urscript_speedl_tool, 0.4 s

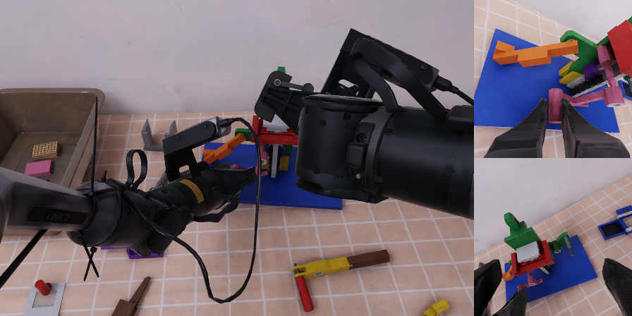R 96 321 368, 12 60 79, 89 28 -35, 100. L -20 482 411, 43 53 73, 84 -53 -11, 14. Camera 543, -2 73 68, 100 3 0

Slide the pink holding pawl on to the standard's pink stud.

speedl(in_tool([0.000, 0.000, 0.000, 0.00, 0.00, 0.00]), a=5) # right
rq_move(0) # right
speedl(in_tool([-0.010, 0.002, -0.023, 0.05, -0.03, -0.04]), a=5) # left
rq_move(255) # left
